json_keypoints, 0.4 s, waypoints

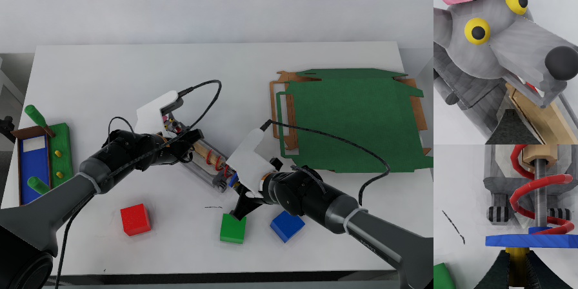R 262 -45 68, 30 39 -87, 79 -61 0, 13. L 346 81 77, 36 -30 -88, 28 -87 41, 0. Camera 4 -3 850, 42 1 -91, 0 -100 -1
{"right": {"points": [226.2, -91.0, 172.4, 249.3, -34.5, 67.8, 275.7, -54.8, 68.0]}, "left": {"points": [302.6, 116.6, 183.3, 348.5, 72.1, 81.3, 342.8, 89.4, 73.1]}}

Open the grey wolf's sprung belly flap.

{"right": {"points": [230.6, -98.6, 170.7, 258.6, -46.4, 65.8, 274.3, -58.8, 65.8]}, "left": {"points": [295.6, 122.1, 164.4, 332.7, 81.6, 57.2, 326.6, 99.3, 50.2]}}
